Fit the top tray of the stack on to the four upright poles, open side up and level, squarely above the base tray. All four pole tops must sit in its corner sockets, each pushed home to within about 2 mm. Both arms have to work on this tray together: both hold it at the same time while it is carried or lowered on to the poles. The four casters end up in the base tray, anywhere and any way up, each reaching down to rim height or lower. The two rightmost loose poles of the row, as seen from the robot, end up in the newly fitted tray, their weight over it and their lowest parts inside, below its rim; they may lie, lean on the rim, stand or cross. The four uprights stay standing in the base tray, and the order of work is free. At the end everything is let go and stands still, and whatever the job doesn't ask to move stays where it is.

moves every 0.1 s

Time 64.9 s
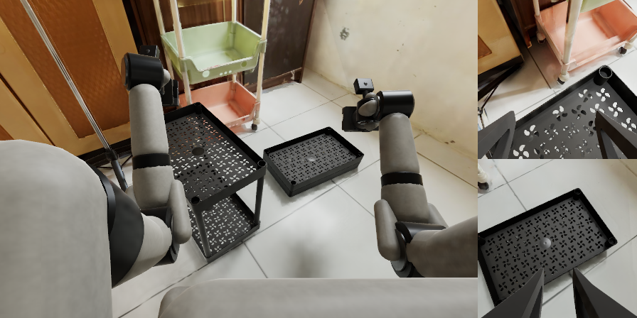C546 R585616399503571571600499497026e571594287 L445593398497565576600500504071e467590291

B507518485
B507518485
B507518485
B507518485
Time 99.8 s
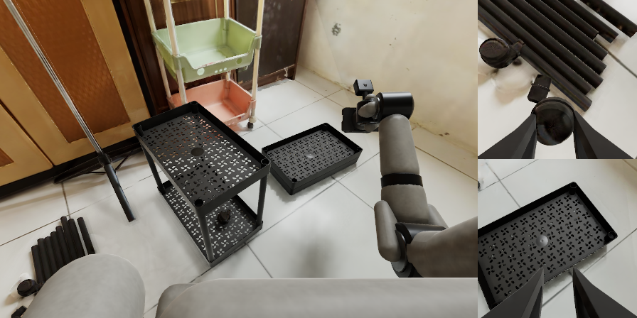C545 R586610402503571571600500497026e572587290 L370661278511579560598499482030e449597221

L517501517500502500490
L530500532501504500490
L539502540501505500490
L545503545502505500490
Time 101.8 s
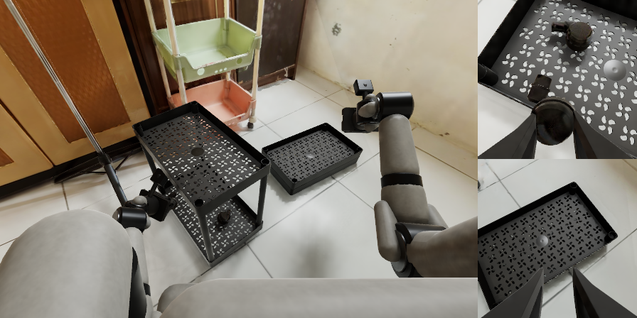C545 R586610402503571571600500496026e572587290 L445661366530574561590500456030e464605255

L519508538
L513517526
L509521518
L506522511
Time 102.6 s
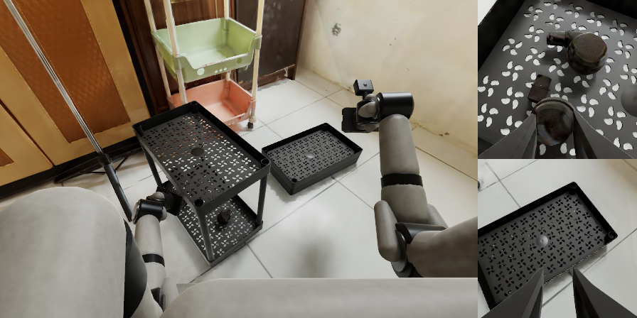C545 R586610402503571571600500496026e572587290 L450673375530574560590499456030e465601269

L500499503501500500529
L500498503501500500525
L500500501501500500507
hold
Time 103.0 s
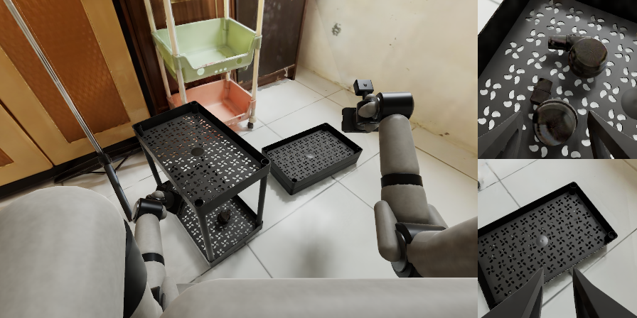C545 R586610402503571571600500496026e572587290 L450672376530574560590500456057e465601269

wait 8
L500502500
L500502500
hold
hold
hold
hold
hold
L499489497
L498477494
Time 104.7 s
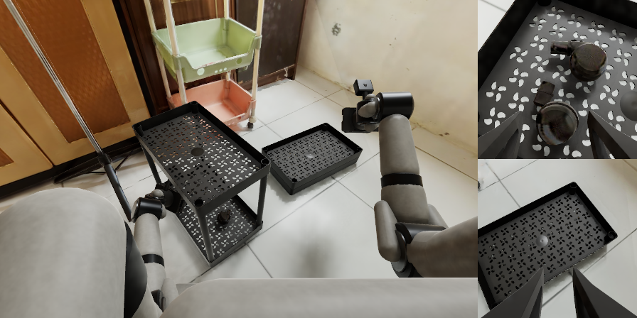C545 R586610402503571571600500496026e572587290 L450670376530573562590500456057e465601268

L493473484
L491477473
L484492459
L479503452
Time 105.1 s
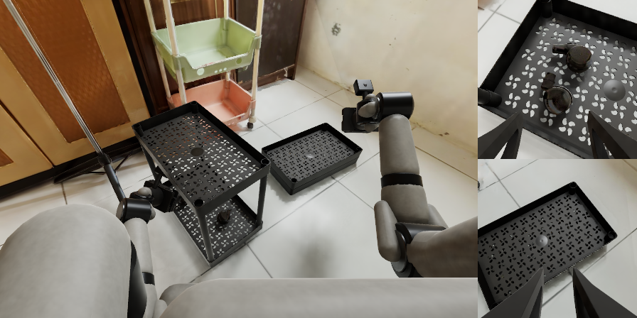C545 R586610402503571571600500496026e572587290 L446657370530572563589502455057e465605257

L472509445496498500500
L470508445497498499500
L463505451498495500500
L460505455498494500500
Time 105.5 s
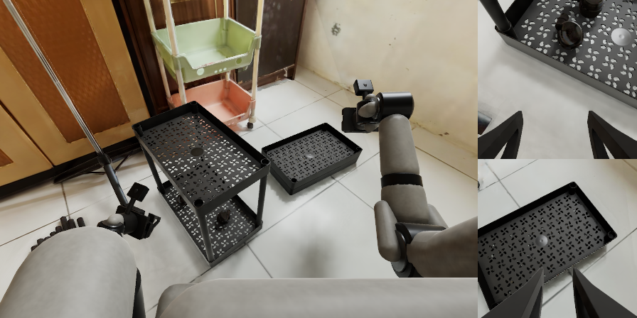C545 R586610402503571571600500496026e572587290 L430659347526574563592500462057e463606241

L456502461498491499506e493499478
L450501464498489500506e492498484
L445501464497488500506
L443503463497487500500
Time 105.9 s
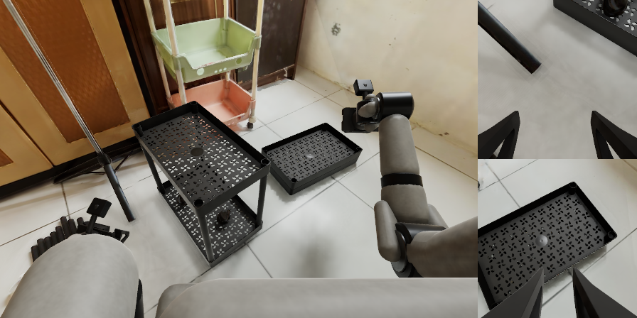C545 R586610402503571571600500496026e572587290 L409657333515574565597501477064e461605235

L444506461497486499505
L445505463497486498500
L444503466497486498505
L442499470498485499500
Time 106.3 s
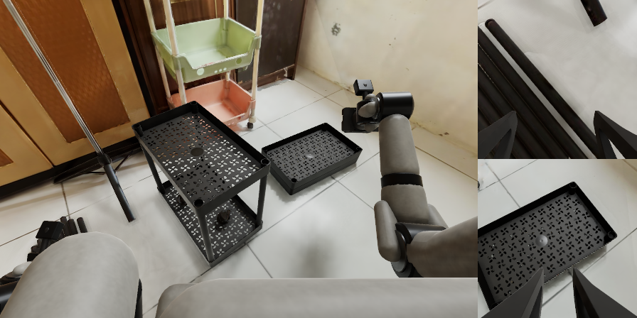C545 R586610402503571571600500496026e572587290 L385659317502577564600499498069e457603236

L441497473499483500500
L439498473498482499500
L442499476498482499500e473490516
L443496481498482500500
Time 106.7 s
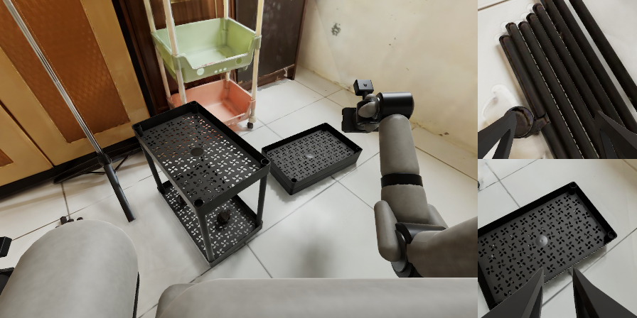C545 R586610402503571571600500496026e572587290 L364659307489578561598499520069e449601240

L458496487498487500500
L470496491499490500500
L486499496500495500500
L495501498
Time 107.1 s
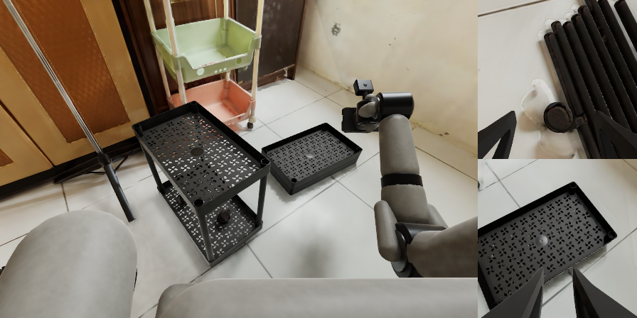C545 R586610402503571571600500496026e572587290 L351657303480579558594500533069e443597245

L499502499
L500502499
hold
hold
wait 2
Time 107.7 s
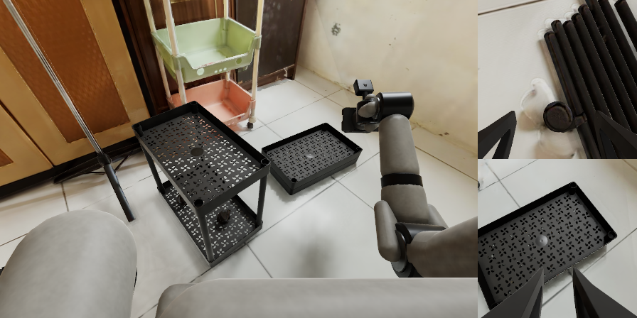C545 R586610402503571571600500496026e572587290 L351657303480579558594500533069e443597246

hold
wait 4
L500512500
L501523501
L502531501500500500493
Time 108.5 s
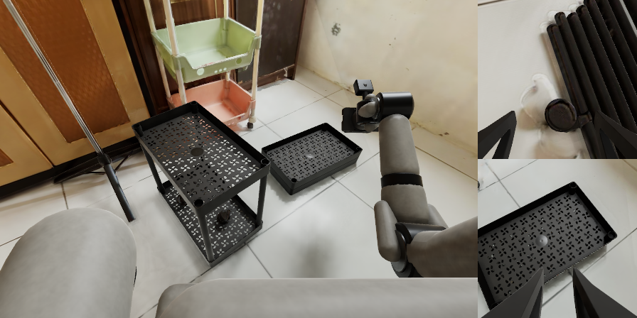C545 R586610402503571571600500496026e572587290 L351663302479579557594499535068e442596247

L504532504500501500493
L501525504500501501494
L499518504
L498513504
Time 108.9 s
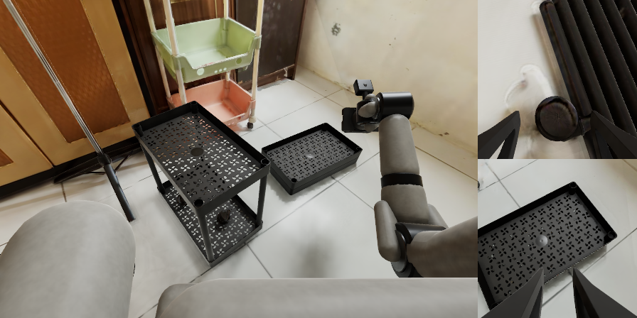C545 R586610402503571571600500496026e572587290 L352672303480579557594499535062e440595251

L499513503
L500508502
L500503502
L500502502500501501460
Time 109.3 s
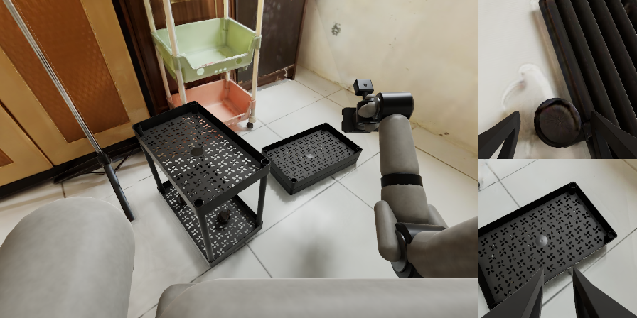C545 R586610402503571571600500496026e572587290 L352674303480579558594499535055e439594253

L501502501500501501460
L501502502500501500460
L501503501499501500471
L501502501500501500471
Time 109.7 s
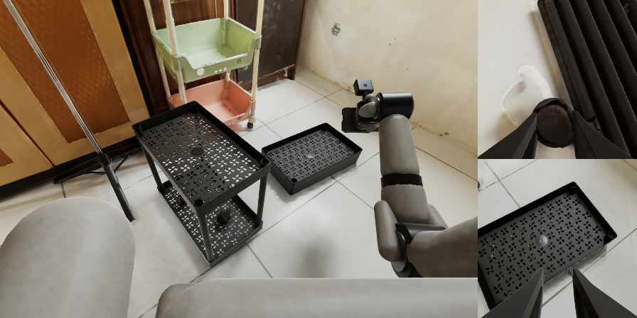C545 R586610402503571571600500496026e572587290 L352674303480579558594499534030e439594253

L500502500500500500471
L500494500
L500486499
L500476499
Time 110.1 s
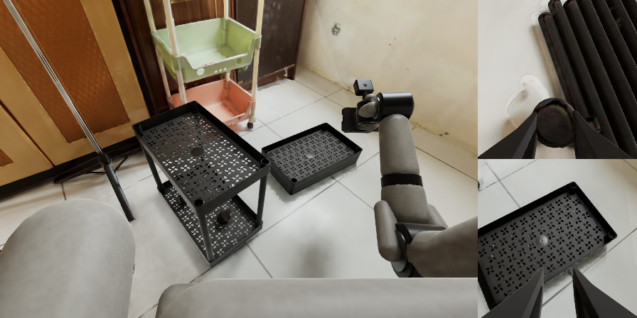C545 R586610402503571571600500496026e572587290 L351669305479578558594500534030e440595251

L501474495
L503480495
L502487496
L502497495
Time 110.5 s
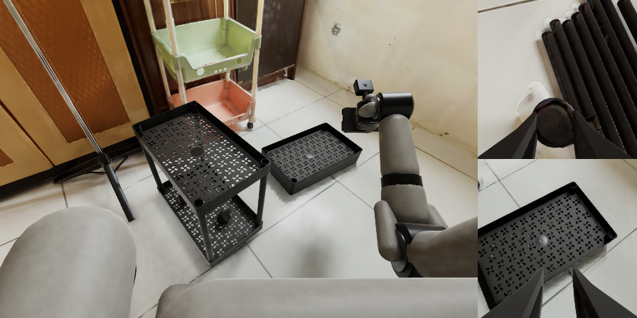C545 R586610402503571571600500496026e572587290 L351661305479578558594500534030e443597248

L502501495
L502503495
L501503496
L500502496
L500502496
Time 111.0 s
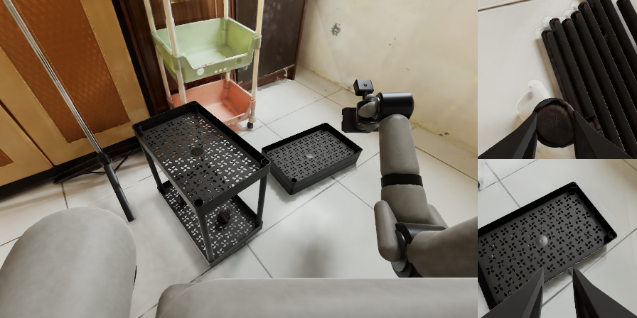C545 R586610402503571571600500496026e572587290 L352660305479579558594500534030e443597247

L500502497
L500502499
hold
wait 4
L511501504500504500490
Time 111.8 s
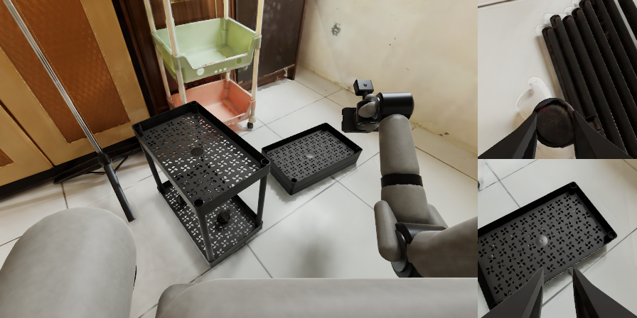C545 R586610402503571571600500496026e572587290 L352661304480579558594499534030e443597247

L522501509501508500490
L540503515501513500490
L554507518501517499490
L562507522501519499490
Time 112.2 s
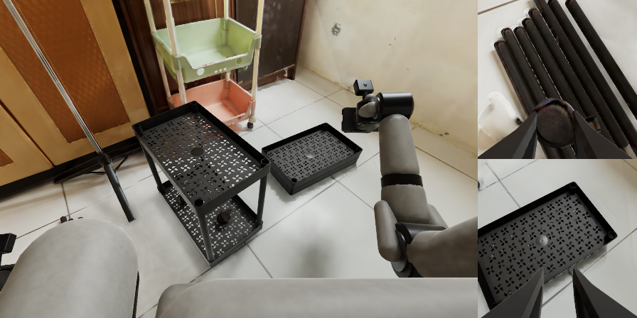C545 R586610402503571571600500496026e572587290 L368659311491578562599499515030e450601240

L562506521501520499490
L562504523502520500490
L562504523502520500490
L563504522502521499490
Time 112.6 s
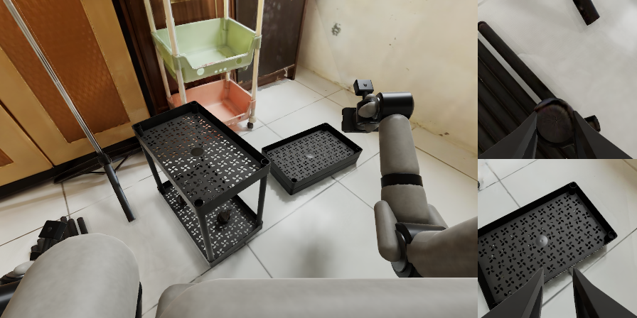C545 R586610402503571571600500496026e572587290 L393660320510576564599498487030e456603233

L562503522502521499490e503501484
L561502522502520500490e499500487
L561501523502521500490
L560500524502521501490
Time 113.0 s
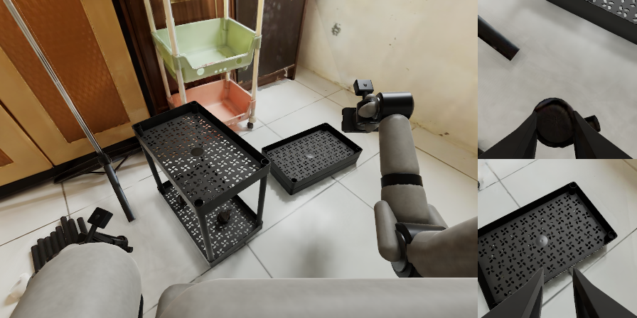C545 R586610402503571571600500496026e572587290 L415660329526575561593497463030e457603229

L560500524502521501490
L556500524502518500490
L551500524502516500490
L545498531503512500490
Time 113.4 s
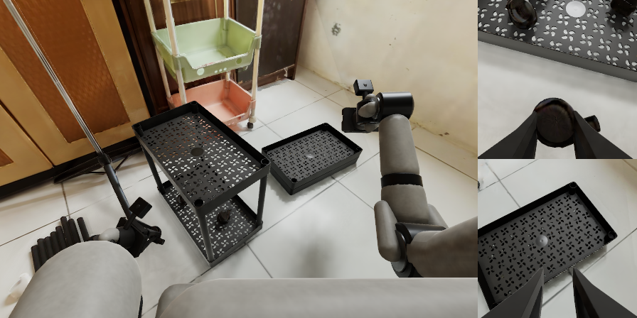C545 R586610402503571571600500496026e572587290 L440661338542574552580497439030e456603232

L543497536503510500490
L538499539502505501490
L533502540
L528507536
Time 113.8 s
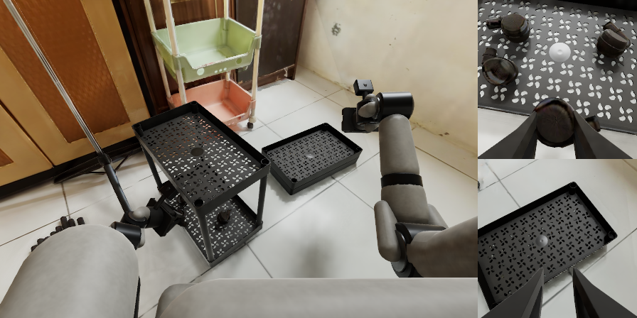C545 R586610402503571571600500496026e572587290 L455661353545574550575499433030e456604242

L524510532
L516519522
L512524515
L507523509e499499514
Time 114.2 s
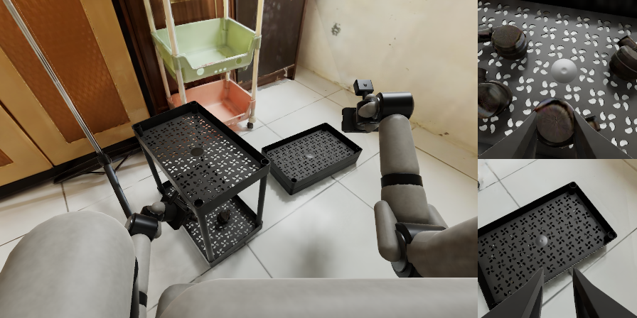C545 R586610402503571571600500496026e572587290 L460669360545574550576499434030e458604251

L507519507e499499512
L505509507
L502503505
L504499504502501500529
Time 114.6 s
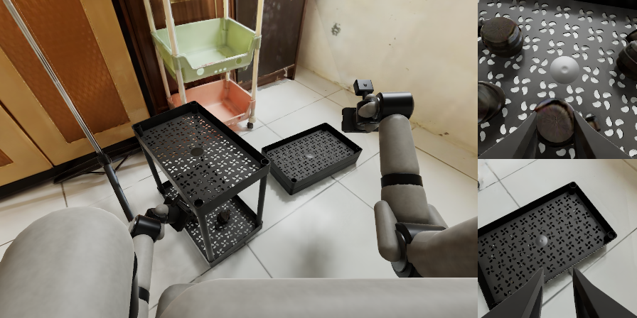C545 R586610402503571571600500496026e572587290 L461672360545574550575499434031e458604253

L503500503502501500529
L503500503501500500525
L502501502501500500507
L503501502
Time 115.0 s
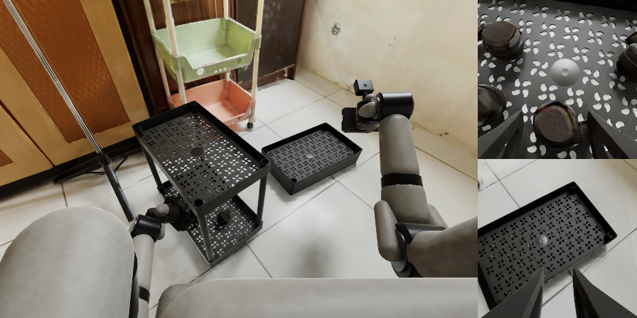C545 R586610402503571571600500496026e572587290 L461672361545574551575500434056e458604253

L502502501
L502501501
hold
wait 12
L498490498
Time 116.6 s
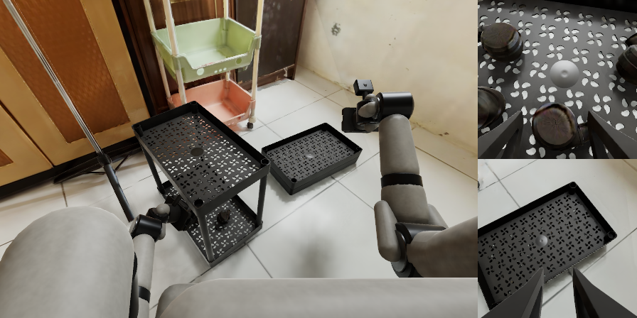C545 R586610402503571571600500496026e572587290 L462672361545574551575500434057e458604253

L496478496
L488472487
L479476476
L470491464497499500500
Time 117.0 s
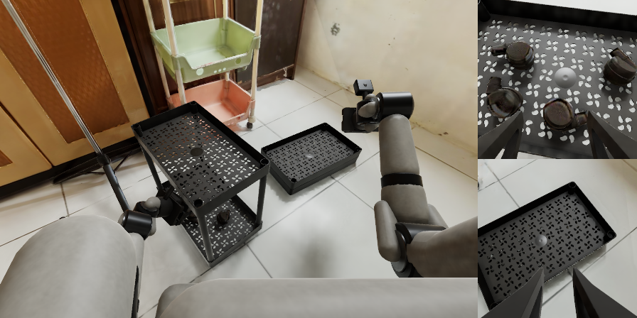C545 R586610402503571571600500496026e572587290 L458658358545572553575501434057e456604246

L469502459
L462505457497497500500
L460500459498496500500
L455489471499490501500
